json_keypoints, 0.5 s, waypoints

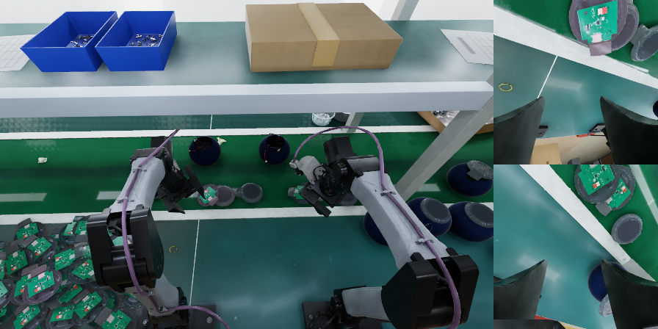R 284 -215 161, 34 10 -94, 71 -68 19, 77. L 315 208 122, 20 -22 -95, 48 -83 29, 77. Camera -83 44 799, 63 -2 -77, -3 -100 0
{"right": {"points": [243.6, -226.0, 273.5, 249.7, -181.4, 152.1, 318.5, -247.6, 170.2]}, "left": {"points": [290.7, 234.8, 236.6, 337.9, 168.3, 136.1, 291.5, 248.6, 107.9]}}

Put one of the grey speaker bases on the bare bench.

{"right": {"points": [347.9, -201.3, 212.2, 335.2, -174.7, 86.2, 423.3, -209.8, 107.3]}, "left": {"points": [381.5, 221.9, 194.7, 431.8, 148.2, 100.8, 372.9, 217.2, 65.5]}}
